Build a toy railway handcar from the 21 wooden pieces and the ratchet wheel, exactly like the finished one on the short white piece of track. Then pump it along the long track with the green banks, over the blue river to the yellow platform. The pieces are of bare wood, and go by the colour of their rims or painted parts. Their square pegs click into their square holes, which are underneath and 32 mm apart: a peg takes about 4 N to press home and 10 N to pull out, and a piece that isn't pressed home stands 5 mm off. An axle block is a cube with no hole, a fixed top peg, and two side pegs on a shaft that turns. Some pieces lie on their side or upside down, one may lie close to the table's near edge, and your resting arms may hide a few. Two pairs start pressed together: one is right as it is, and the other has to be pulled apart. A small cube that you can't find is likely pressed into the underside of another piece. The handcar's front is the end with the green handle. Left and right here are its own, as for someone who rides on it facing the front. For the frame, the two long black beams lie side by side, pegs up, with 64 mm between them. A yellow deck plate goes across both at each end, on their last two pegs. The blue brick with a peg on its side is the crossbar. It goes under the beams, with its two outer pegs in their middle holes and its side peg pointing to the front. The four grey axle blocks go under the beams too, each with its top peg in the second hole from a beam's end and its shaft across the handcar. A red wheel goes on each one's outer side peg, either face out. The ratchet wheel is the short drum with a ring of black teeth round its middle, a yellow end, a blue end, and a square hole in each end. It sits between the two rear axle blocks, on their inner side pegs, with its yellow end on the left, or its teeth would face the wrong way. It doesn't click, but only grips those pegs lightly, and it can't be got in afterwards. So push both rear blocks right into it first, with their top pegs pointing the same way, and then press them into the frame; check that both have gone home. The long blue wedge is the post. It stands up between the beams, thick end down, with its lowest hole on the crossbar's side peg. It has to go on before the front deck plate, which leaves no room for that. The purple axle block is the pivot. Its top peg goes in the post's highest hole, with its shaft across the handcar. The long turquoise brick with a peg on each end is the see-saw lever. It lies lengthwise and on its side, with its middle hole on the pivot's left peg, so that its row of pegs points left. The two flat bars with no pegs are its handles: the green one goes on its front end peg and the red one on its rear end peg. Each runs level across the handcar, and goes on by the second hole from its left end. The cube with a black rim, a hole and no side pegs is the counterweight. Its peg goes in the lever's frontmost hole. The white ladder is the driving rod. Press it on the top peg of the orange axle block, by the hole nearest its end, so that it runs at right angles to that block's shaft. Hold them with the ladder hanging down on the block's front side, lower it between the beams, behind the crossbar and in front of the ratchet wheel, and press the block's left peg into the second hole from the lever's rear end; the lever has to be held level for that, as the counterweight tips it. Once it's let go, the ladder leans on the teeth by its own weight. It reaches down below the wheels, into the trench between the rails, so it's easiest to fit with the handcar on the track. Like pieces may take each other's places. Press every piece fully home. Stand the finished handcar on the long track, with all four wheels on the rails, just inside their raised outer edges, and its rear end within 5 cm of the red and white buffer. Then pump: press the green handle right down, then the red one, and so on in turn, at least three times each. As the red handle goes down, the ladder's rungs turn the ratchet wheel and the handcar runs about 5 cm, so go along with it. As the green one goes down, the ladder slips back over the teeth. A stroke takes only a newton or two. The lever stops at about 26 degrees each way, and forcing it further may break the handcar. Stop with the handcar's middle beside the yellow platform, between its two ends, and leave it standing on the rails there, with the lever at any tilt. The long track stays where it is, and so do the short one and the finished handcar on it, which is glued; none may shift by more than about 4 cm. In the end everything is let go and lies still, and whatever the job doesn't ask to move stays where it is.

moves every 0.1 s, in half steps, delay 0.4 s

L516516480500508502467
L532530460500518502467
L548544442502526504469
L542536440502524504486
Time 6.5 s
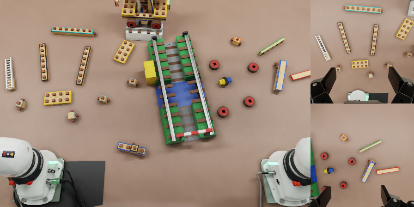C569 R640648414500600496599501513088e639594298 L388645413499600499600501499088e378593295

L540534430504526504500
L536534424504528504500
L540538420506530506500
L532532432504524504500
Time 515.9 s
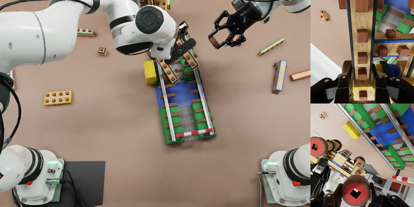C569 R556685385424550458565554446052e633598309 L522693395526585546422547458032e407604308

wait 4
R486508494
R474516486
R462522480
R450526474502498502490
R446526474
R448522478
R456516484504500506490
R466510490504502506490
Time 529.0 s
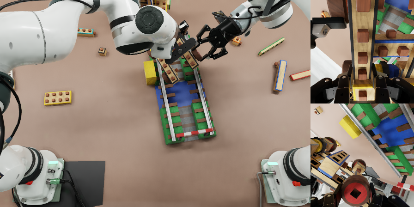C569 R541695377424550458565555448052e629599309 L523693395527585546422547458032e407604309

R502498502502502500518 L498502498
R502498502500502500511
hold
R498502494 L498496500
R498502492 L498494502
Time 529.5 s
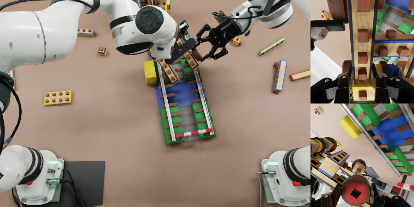C569 R541695377424550458565555448064e629599309 L523693395527585546422547458032e407604309

R498502492 L498494502
R498502492 L498494502
R498502494 L498494502
R498502494 L498494502
R520490504 L498494502
R540476516500498498500 L498494502
R582490522502498492500 L498496502
R618504524506496484500 L498496502
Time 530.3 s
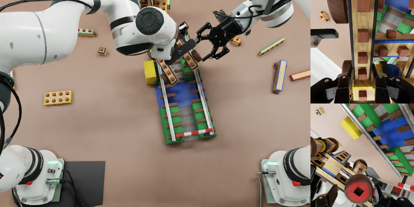C569 R541695378424550459565556448070e629599310 L523694395527585546422547459032e407604309

R640522520510496478500 L500502488492486494490
R646534514512494474500 L504510476484474488490
R646540504512494472486 L504518456474456480490
R644546498512492472486 L508524438466444476490
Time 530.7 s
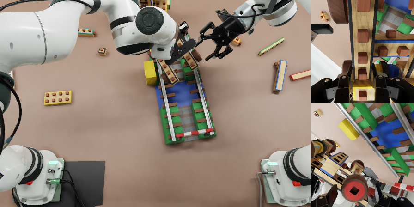C569 R547695379426552458567554449070e630599310 L523693395527585546422547459032e407604309

R644548496514492472487 L508532422458432474490
R644550498516492472500 L506536412454424472490
R644552500516494472500 L504538408452418474490
R644552500516494472500 L502540406450414474490
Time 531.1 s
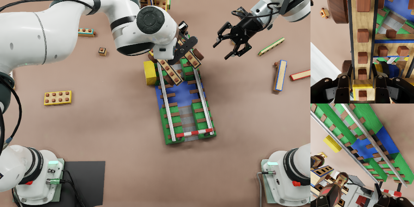C569 R568702383435564459575546452062e633598309 L523694393526586544430548447032e407604308

R646552500516492472500 L498540406450410478490
R646552500516492472500 L498542406452410480490
R646550502516492472500 L498542406452408484490
R644550502514492472500 L498542406454408486490
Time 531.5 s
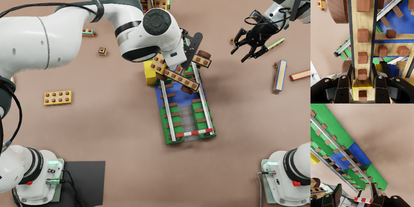C569 R589711384447575460583536457056e636598308 L525699383523591534462540417032e409604307

R644550502514492470500 L500542406454406488490
R644552502514492470500 L500542408454406492490
R644556504514490470500 L500542410456404494490
R644558504512490472500 L502544412456404498490
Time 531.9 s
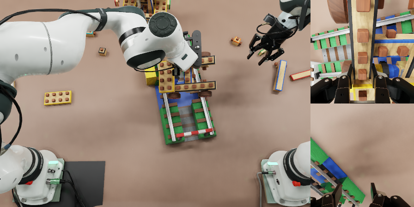C569 R611721385460584464589525462056e638597308 L525704370519596521506521402032e410604305

R644560506510490472500 L504546414458404502490
R646564508510490472500 L506548414458404504490
R610576502508492478500 L508550416458402508490
R574588494504492486500 L510550416460402510490
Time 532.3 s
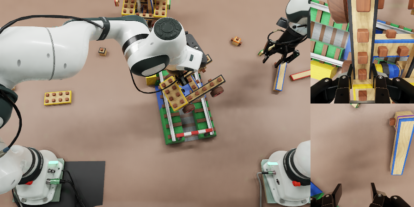C569 R632729385476592468593512466056e640598309 L525709357516598509550500413032e412604304

R538568492502494492500 L510550418462404514490
R520544496500494496500 L512548420462408516490
R514520502 L512544426466414516490
R512504506 L514542432468420518490
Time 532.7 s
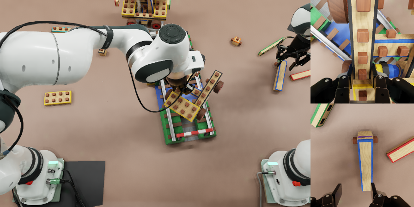C569 R651738385489595472595502468056e642599311 L525713345512599496584488447032e413604303

R512500506 L514546448474436514490
R512500506 L514552460478450512490
R510500506 L514554476486468508490
R508500504 L514556486490480504490
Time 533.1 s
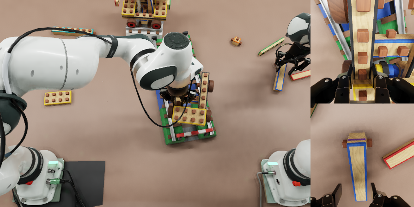C569 R653745384491595472595500469056e642601315 L525719333509598485599489491032e416606302

R506500504 L516542492492486502490
R504500502 L518530494494488500490
L518518496496490498490
L518512496496490498490
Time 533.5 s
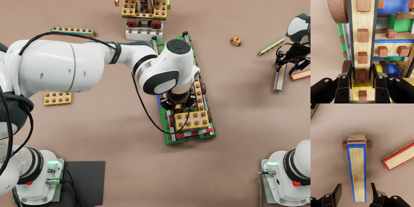C569 R654745384492596472596500471056e642601315 L524724328507597479599496512032e419607303

L518510494496490498490
L516510494496492498490
L514512494496494498490
L510512496
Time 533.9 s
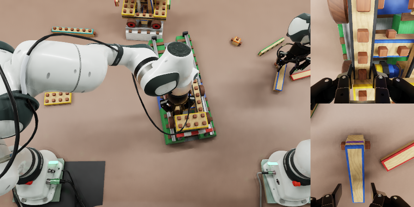C569 R655745384492596472596499471056e642601315 L524728328506597478599497514032e420609304

L506508500
L504504502
hold
hold
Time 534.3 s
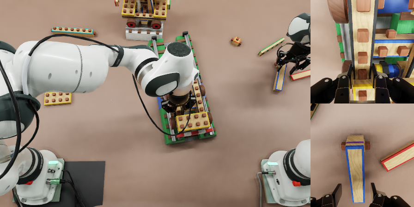C569 R655745385492596473596500471056e642601315 L526728327508597477599496516032e421609304

L498496498
L496496498
L496498498
L496498498
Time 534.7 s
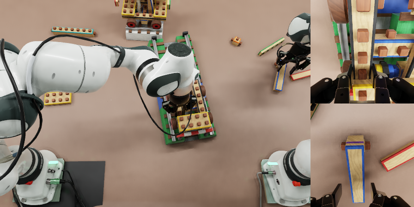C569 R655745385492596473596499471056e642601315 L527729327508597476598496517032e422610304

L496498498
L496498498
L496498498
R498512496 L494498500500500502490
R498528492500498500500 L492498502500500506490
R498540490 L492500502
R496544490 L494500504
R496540488 L496502506
R494534488 L496506506
R494528488 L496510506
R492522490 L498512506
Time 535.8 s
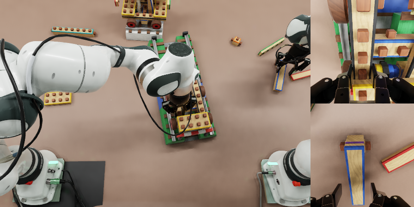C569 R654748384493596471596499472056e642602317 L526729327507597475598497517032e422610304

R492518490 L498516506
R490516490 L498520506
R490512490504502504500 L498522506
R488508490504502504500 L498522506
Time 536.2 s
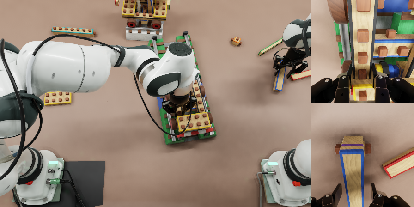C569 R655753383494595471596498472056e642604320 L526729327507597475598497518032e422610304

R488506490506502504500 L500520506
R488508492506502504500 L502518506
R488506492504502504500 L502516506
R488504490 L502514508
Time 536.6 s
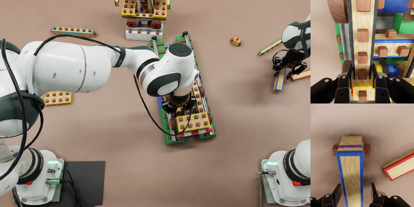C569 R655754383494595471596497473056e642604321 L526730327506597475598498518032e422611305

R488504492 L502512508
R488504492504502504500 L504512508
R488504492504502504500 L504512508
R488502494 L504510508
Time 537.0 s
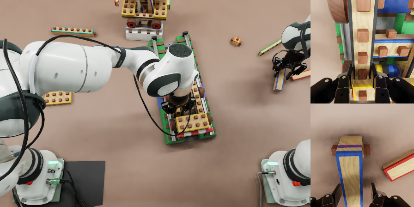C569 R655755383494596471596497473056e642604321 L525731327506597475598499518032e422611305

R488500494 L502508506
R492496496 L500506506
R496494498 L500504504
R500492500 L500502504
R500490500
R502490500
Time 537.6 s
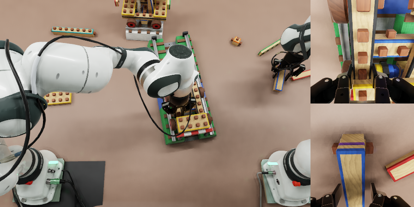C569 R654756382493596472596499472056e642604321 L526732327506597476598498517032e423611305

R502492498
R502494498
R500496496
hold
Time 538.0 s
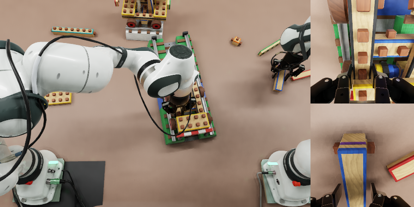C569 R653756382493596472596499472056e642604321 L526733328506597476598498517032e423612305

hold
R500500498500500500460
R500500500500500500460
R500500500500500500460
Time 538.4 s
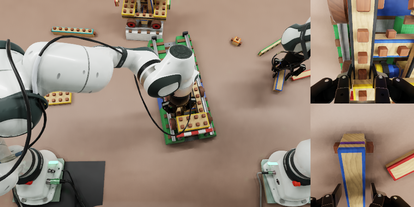C569 R654755382492596473596500472056e642604320 L526733328506597476598498517032e423612305

R500500500500500500464
R500500500500500500468
R500500500500500500468
R500500500500500500468
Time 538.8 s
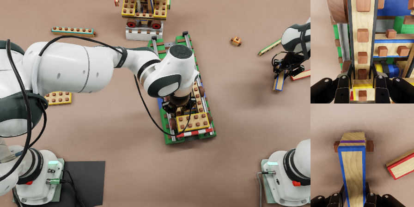C569 R654755382492596473596500472034e642604320 L526733328506597476598498517032e423612305

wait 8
L498500498500500500517
L498500498500500500517
L498500498500500500517
L500500500500500500511
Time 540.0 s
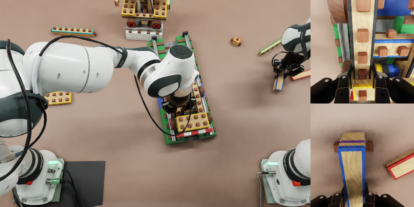C569 R654755382492596473596500472032e642604320 L526733328506597476598498517032e423612305

hold
hold
hold
hold
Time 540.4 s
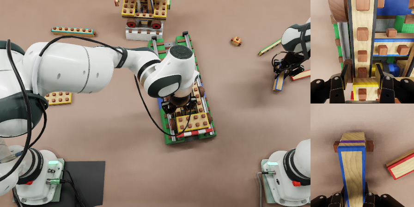C569 R654755382492596473596500472032e642603320 L526733327505597476599499517048e423612305

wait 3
R500482500 L496472510
R500466500 L494446518
R496442498500498500490 L450446526502500500500
R494424496498494500490 L404456532506502500500
R466418484494468506490 L356476534508502500500
R438420474490442510490 L324494530508506502500
R414432468488420516490 L310506527510506500500
R402444466486410518490 L308510523510506498500
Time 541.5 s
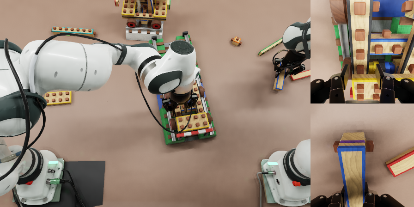C569 R653752382491596473596501472032e642602318 L526729330506597476598499518049e421610305

R400452468486406520490 L312512521510506498500
R402456470484404522490 L314510519510506496500
R406454476484406524490 L318510519510504496500
R408454480484406526490 L320508517510504496500
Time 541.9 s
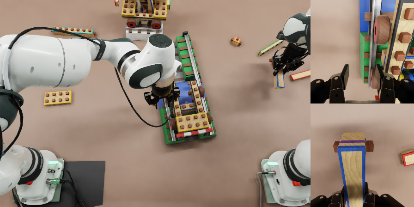C569 R643740378490594467600510498032e640598310 L506729337503598479599501517049e412603302

R408452482482408530490 L320508517510504496500
R406452484482410532490 L322508517512506496500
R402452484480412536490 L322510519512506496500
R396454486478414538490 L322510519512506496500
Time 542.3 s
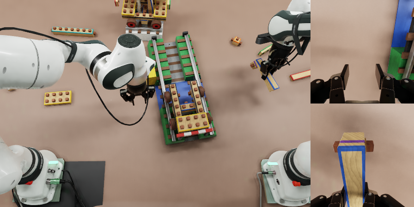C569 R625734372494590457587526543032e637597307 L481732342501598482599501516049e401597297

R390458486476416542490 L320510519514506498500
R386462488474418546490 L322510519514508498500
R384468488472420548490 L324510516514508498500
R382472490470422550490 L326510514512508498500
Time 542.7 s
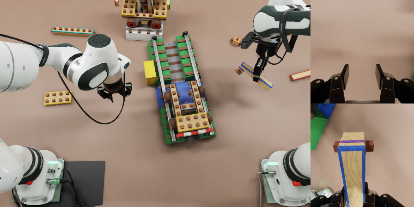C569 R610726366500586448552544573032e633597307 L458735346501599485599501515049e391594292

R380472490470424552490 L328510514512508498500
R380472492468426554490 L330510514512508498500
R378472492466428556490 L334510514514508498500
R378470492466430558490 L336512512514506496500
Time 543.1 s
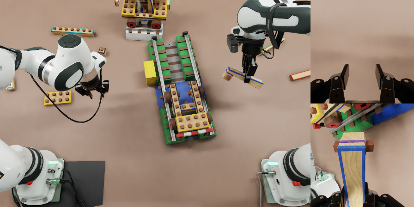C569 R595717361504580440504559580032e630598308 L433738352500599489599501514049e383592288

R378472492466432560490 L340512510514506496500
R376472492464434562490 L342512510512508498500
R376470490464436564490 L380532502510508498500
R376470490462438564490 L418552496508508498500
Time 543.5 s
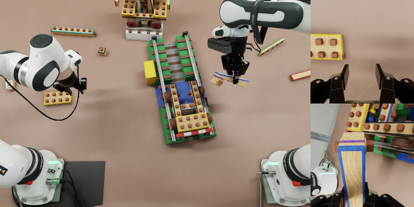C569 R578711356507573432456563564032e626601313 L408741357499600493599502512049e377591285

R376472490462440566490 L462550488506506498500
R374476490462442568490 L484542484502506500500
R376490492462446568490 L494528486500506500500
R378504492462448566490 L498514490502506500500
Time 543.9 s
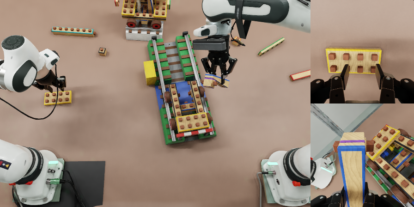C569 R562704351510565425419549532032e622606321 L386744361499600498599501512049e373592285

R406550500468464548490 L500506494502506498500
R432590506476478530490 L500504494504506498500
R462604512484490514490e454592554 L500504492
R478600514490496504490 L498504490
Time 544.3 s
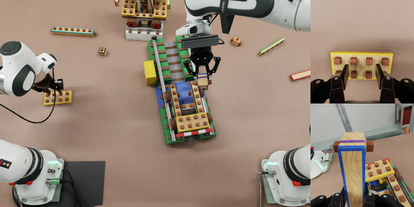C569 R545698346512557419402518498032e617614329 L383749361499600498599501512049e374592290

R488584518 L498504490
R488568516 L498502494
R488552516
R490542516504498494490
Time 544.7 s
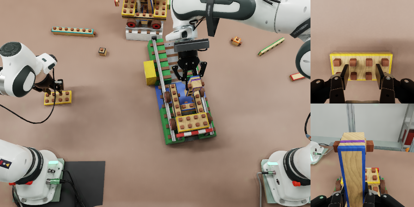C569 R536705344513550414401498484032e612624336 L383749361500600500600500509049e374592290

R492536516504498494490
R492536516504498494490
R494536514504498494490
R494538514502498494490
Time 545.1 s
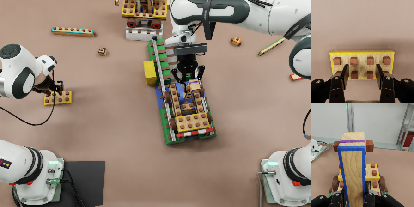C569 R536710344512548413401496484032e611628338 L382750360500600500600500509049e374592290

R494536512502498494490
R494526510
R496514506
R498502504
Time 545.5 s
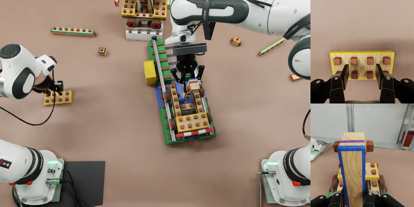C569 R536711345512549413401496484032e610629339 L382750360500600500600500509049e374592290

R502492502
R504488500
R506488498
R508490496
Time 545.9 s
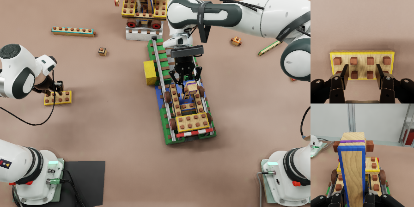C569 R534716346514549414401498483032e608632340 L382750360500600500600500509049e374592290

R506492494
R506494494
R504494496
R504496496
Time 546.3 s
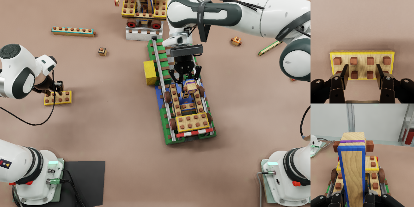C569 R534716347513549414401498484032e608633340 L382750360500600500600500509049e374592290

R504496496
R504496496
R504498496
R504500496
R504502496
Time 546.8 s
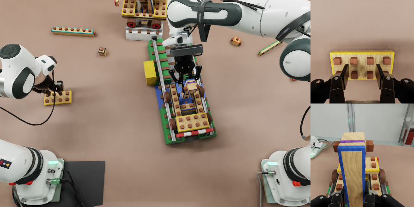C569 R534715347514549414401499483032e608633340 L382750360500600500600500509049e374592290

R502502496
hold
hold
hold
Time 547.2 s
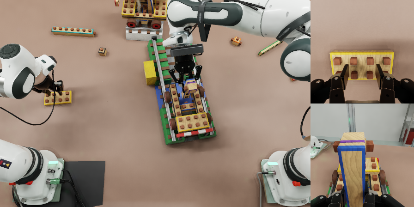C569 R535715347514549414401499483032e608632340 L382750360500600500600500509049e374592290

R498502502
R496502502
R496502502
hold
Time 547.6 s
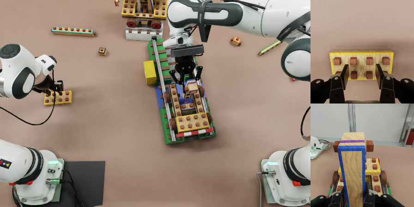C569 R535715346514548414401499483032e608632340 L383750360500600500600500509049e374592290

hold
hold
hold
R498506500502500500490 L500512496
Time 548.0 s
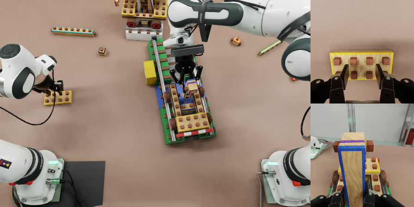C569 R535715346514549414401499483032e608632340 L383750360500600500600500509049e374592290

R498510500 L498524496
R498520500 L498532496
R500528500 L496538498
R500534500 L496540500
R500540502 L494540500
R500534504 L494534502
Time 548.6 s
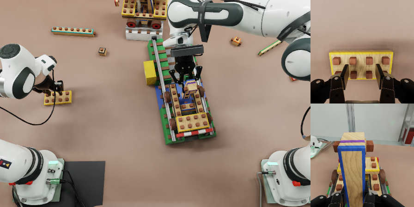C569 R535715346513549414401499484032e608632340 L383750360501600500600499509049e374592290

R500536504 L492528502
R500536506 L494524504
R498536506 L494520506
R498536506 L494520506
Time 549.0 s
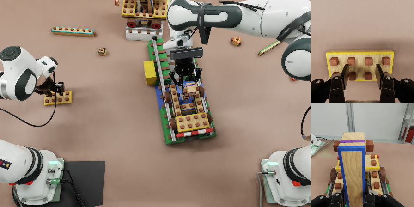C569 R535718346513550415401499484032e608632340 L383752359501600500600499509049e375593293

R498536506 L494520506
R498532506 L494518504
R498530506 L496516502
R498528506 L498512502
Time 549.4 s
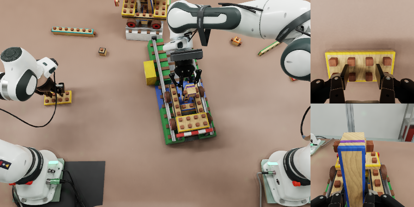C569 R535721346513550415401500485032e608632340 L383753359501600500600499509049e376593294

R498526506 L500506506
R498524506 L500500508
R498522506 L500498506
R498520506
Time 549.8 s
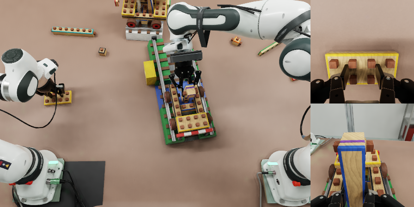C569 R535723346513550414401500485032e608633341 L382755359500600500600500509049e376593297

R496518506
R494512506
R492506508
R492500508
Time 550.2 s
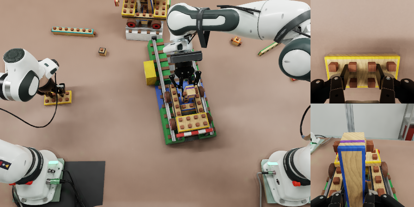C569 R535724346513550414401500485032e608634341 L382756360500600500600500509049e377594299

R496496506
R502494502
R504494500
R504494498
